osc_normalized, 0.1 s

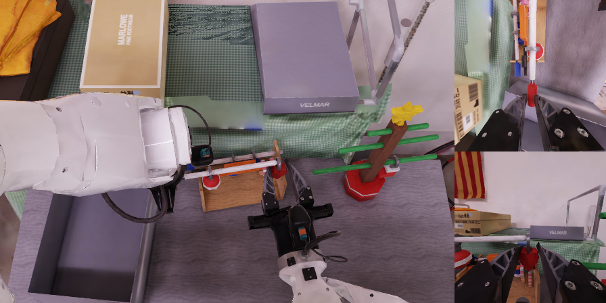R 397 -87 35, 98 18 -1, 18 -98 0, 33. L 370 117 63, 21 4 -98, -96 -18 -21, 16. Camera 24 3 876, 44 0 -90, 1 -100 0

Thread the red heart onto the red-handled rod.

[0.001, 0.004, 0.004, 0.005, -0.001, 0.004, 1.00, -0.006, 0.006, -0.001, -0.007, -0.001, -0.004, 1.00]
